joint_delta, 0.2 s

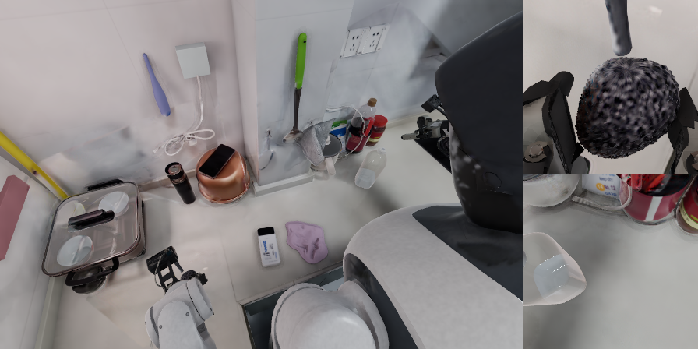R joints -78 -44 124 -105 -22 -28 79, 455 -449 488, 75 31 -58, 38 -92 -1, 121. L joints 138 -58 -146 -138 29 11 -74, 221 474 377, 44 12 -89, 27 -96 1, 57. Camera 18 320 1071, 58 -20 -79, -34 -94 -1

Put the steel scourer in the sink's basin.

L566446474491492494544495
